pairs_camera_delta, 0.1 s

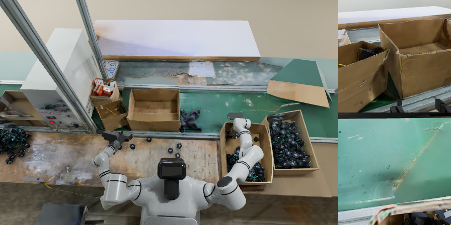R 443 166 1394, 6 31 95, 99 11 -10, 36. L -300 154 1337, 24 -33 91, 95 27 -15, 66. Camera 1323, 0 -53 -85

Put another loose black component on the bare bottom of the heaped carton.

R: position x=-1 y=+0 z=+2 rotation rx=+0.0 ry=+0.0 rz=-0.1 grip=+15
